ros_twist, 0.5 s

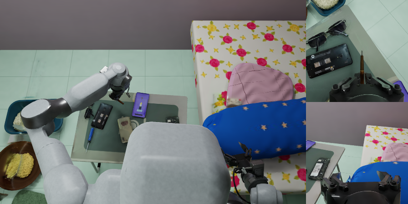R 295 -329 208, 78 20 -59, 26 -96 2, 88. L 545 206 75, 9 12 -99, 83 -55 1, 10. Camera -39 -3 1274, 44 2 -90, 6 -100 1

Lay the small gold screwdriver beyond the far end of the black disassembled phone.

right_twist: {linear: {x: 0.000, y: 0.000, z: 0.000}, angular: {x: 0.00, y: 0.00, z: 0.00}}
right_gripper: {position: 0.088}
left_twist: {linear: {x: 0.010, y: 0.065, z: -0.044}, angular: {x: 0.00, y: 0.00, z: 0.36}}
left_gripper: {position: 0.000}
